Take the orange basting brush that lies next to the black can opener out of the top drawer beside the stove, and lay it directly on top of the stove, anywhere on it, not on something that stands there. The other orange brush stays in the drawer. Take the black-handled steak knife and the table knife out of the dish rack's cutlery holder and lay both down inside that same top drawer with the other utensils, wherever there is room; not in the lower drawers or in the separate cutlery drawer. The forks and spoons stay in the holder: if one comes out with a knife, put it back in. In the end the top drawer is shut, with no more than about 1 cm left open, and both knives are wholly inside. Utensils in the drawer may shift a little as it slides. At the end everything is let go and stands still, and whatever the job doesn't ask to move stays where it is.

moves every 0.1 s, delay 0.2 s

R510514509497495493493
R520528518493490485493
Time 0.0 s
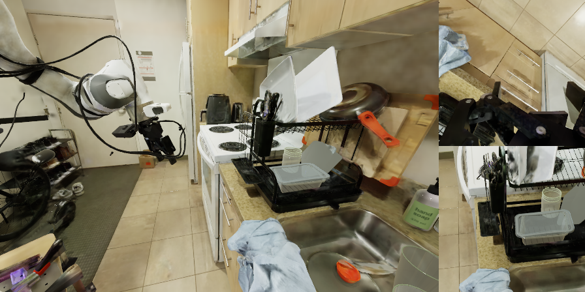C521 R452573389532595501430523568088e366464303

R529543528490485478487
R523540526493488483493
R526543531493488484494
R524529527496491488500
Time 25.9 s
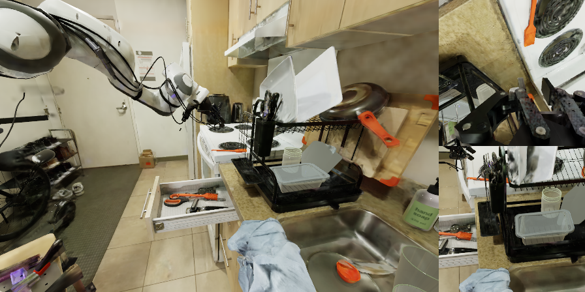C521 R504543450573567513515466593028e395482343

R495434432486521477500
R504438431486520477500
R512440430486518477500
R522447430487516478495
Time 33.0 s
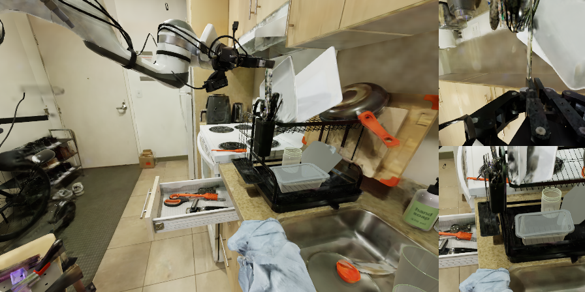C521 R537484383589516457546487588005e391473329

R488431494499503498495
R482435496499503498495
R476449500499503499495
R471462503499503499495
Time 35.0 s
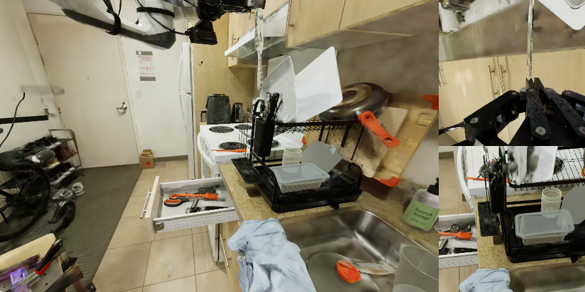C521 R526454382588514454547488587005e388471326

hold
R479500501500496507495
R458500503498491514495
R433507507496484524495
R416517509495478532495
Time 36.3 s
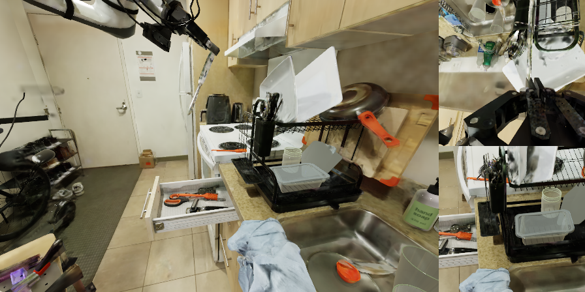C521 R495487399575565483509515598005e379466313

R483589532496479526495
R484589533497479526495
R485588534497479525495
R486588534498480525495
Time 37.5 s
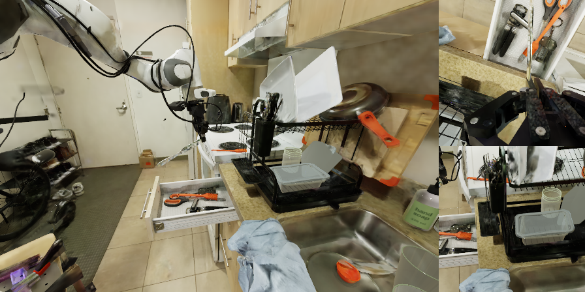C521 R481569426513599497447510584005e394480339

R498582520501492512495
R499581517502494509495
R501581514503497505495
R502581511504498503495
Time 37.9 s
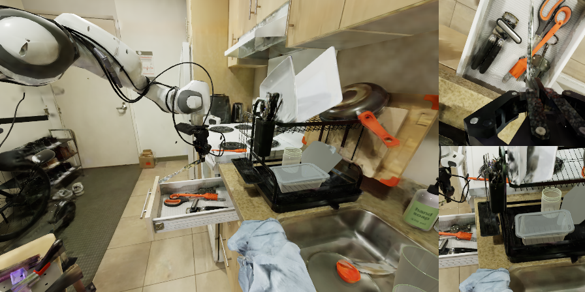C521 R479596431500600494439505579005e402492350

R502578509505499502495
R501576507505500502495
R499563504505500502495
R497551502505500502495
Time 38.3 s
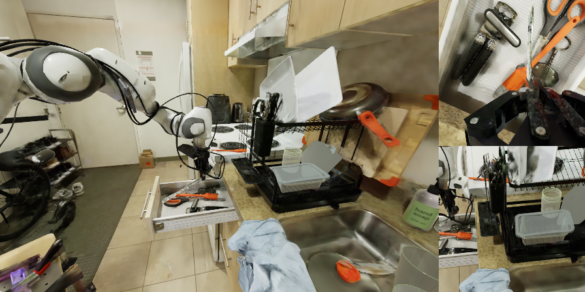C521 R479625432499600493437505578005e408503357

R496538502505500502495
R494529501505500502495
R496515502505501502495
R497505502504501502495
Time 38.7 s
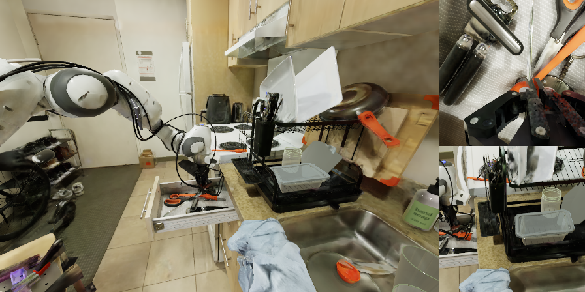C521 R477639431499600493437505577005e410510359

R498498502504501502495
R498496502504501502495
R498497502504501502495
R498496502504501502495
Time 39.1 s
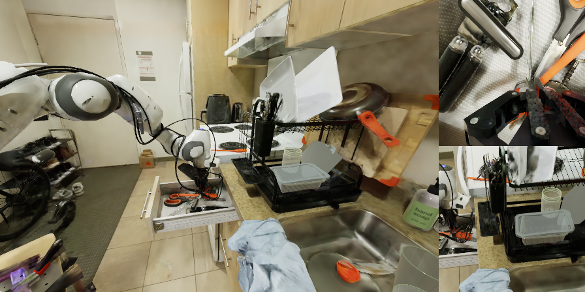C521 R477640431499600493437505577005e411511360

R498497502504500502495
R498497500503500501495
R497497499
R497497498
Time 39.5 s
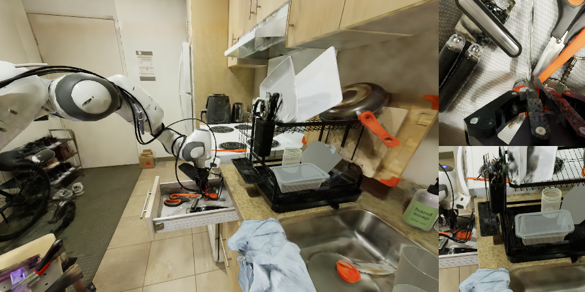C521 R478640432498600497437501578005e411511359

R497498498
R498498498
R499498498
R500498498
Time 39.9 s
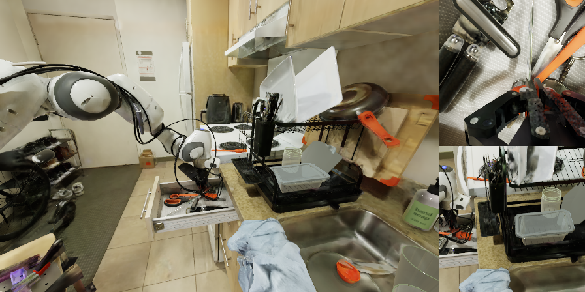C521 R477640432498600498437500578005e411510359

hold
hold
hold
hold
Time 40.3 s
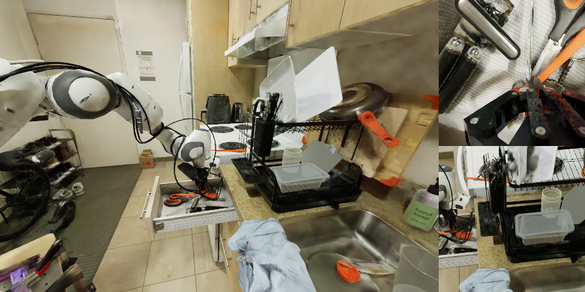C521 R477639431497600498438500578005e411509359

R501501500499500500515
R501501500499500500515
R501501500499500500514
R501501500499500500505
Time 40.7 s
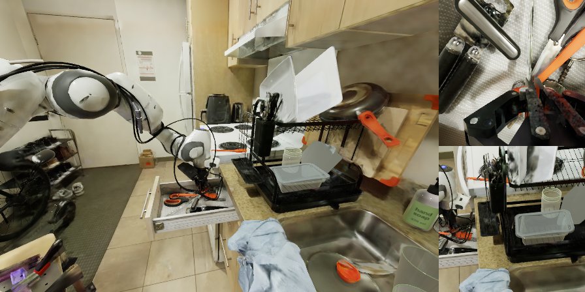C521 R477639431497600498438500578018e411509358

hold
hold
hold
hold
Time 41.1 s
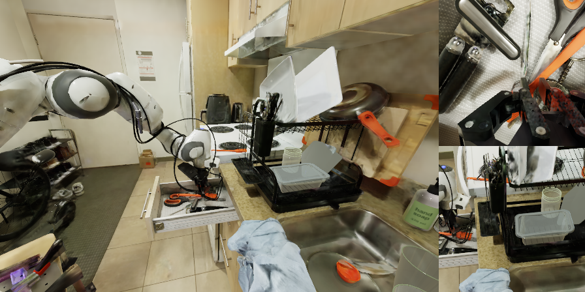C521 R477639431498600498438500578020e411509359

hold
hold
hold
R501479501
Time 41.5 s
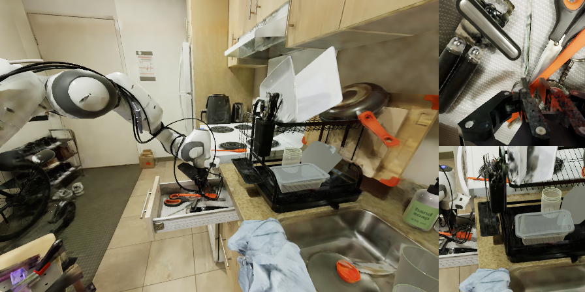C521 R476639431498600497437501578020e411509359

R501458501
R501431500
R500410498501500499500
R502400490502501498500
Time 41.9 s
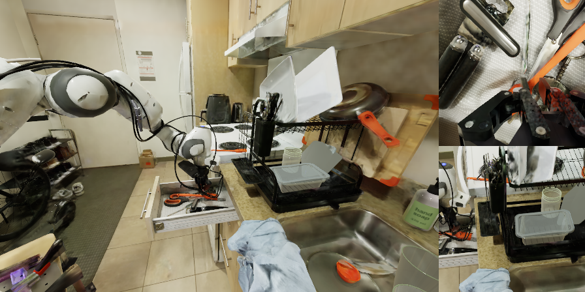C521 R477632432497600497437500578020e410506357

R504398483503501497500
R506403472505502496500
R508409464507502494500
R511414457509502493500
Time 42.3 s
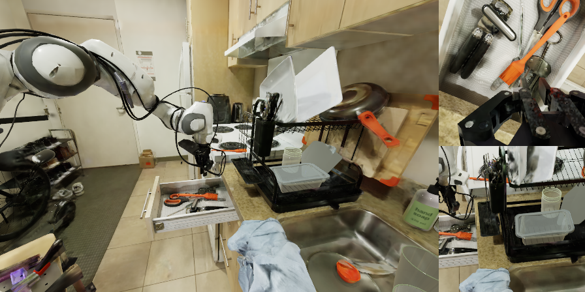C521 R482598432501600502438499579020e404491347

R512416452510501493500
R512417452511501492500
R513417453512501491500
R513418455512501490500
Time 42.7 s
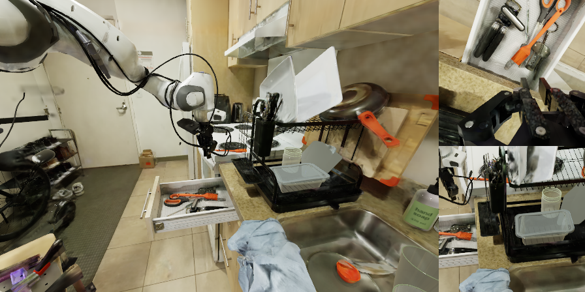C521 R488572421507599511441495580020e398479334

R513418458513501490500
R514419459513501490500
R515420461513501490500
R515420462514500490500
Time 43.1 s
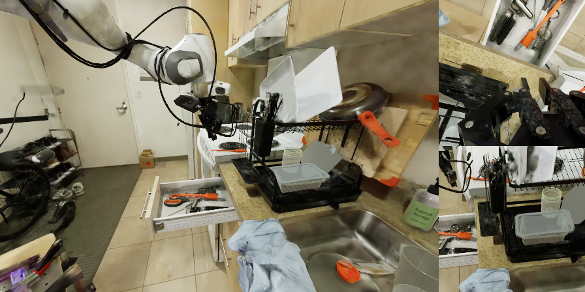C521 R495545409517596522442492581020e391470320

R515420463514500490500
R515420464513501491495
R515420464513501491495
R518419465513501491500
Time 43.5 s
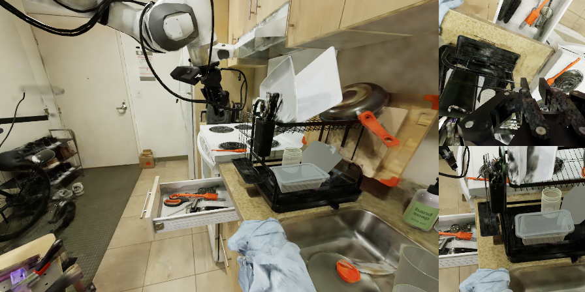C521 R500523399526591532442488581019e385467311

R521418466513500491500
R535427466512500492500
R548436467511500492500
R567469475507500494500
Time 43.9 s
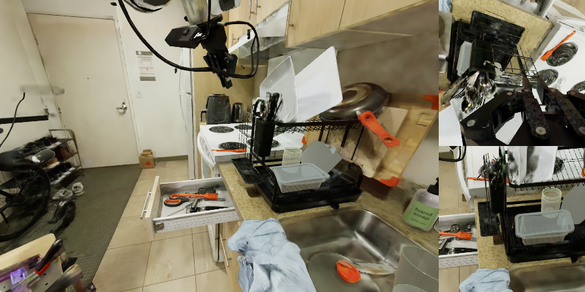C521 R507498388535583543443482580015e381465304

R582498483504500496500
R588523494
R589536501
R571537510
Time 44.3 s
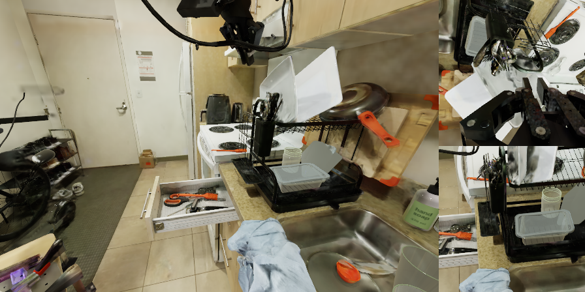C521 R527492378538578550442478579015e390468308

R554533516
R533519515
R520505510
R513496504501500497500
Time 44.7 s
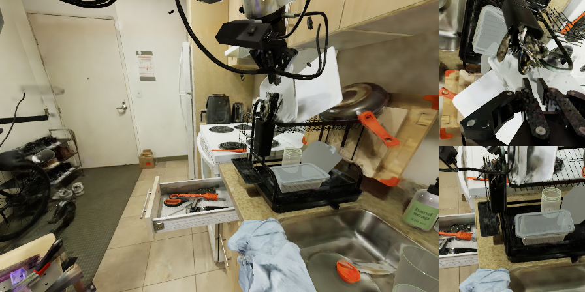C521 R540503381537579548442479579015e401472315

R509494500501500497500
R508495499
R507498498
R507500499
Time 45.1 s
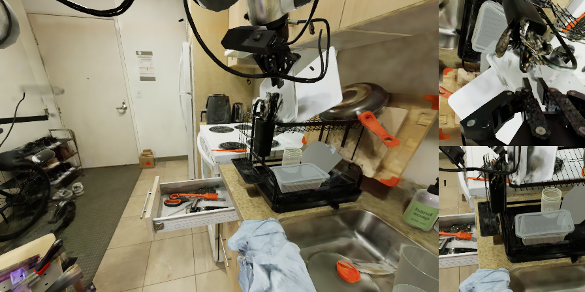C521 R542502382538579548442480579015e404474317

R505501500
R504501502
R503500502
R502499502
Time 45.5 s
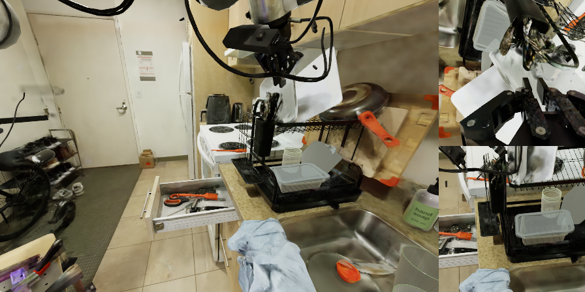C521 R543502381539578548442480579015e404474317

hold
hold
hold
hold
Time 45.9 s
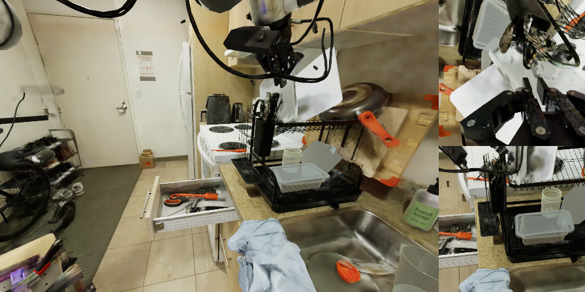C521 R544502382540578549442481579015e404475317

hold
R498507502
R497514504
R497518505
R496521505
R495520503
R495518503
R494513501
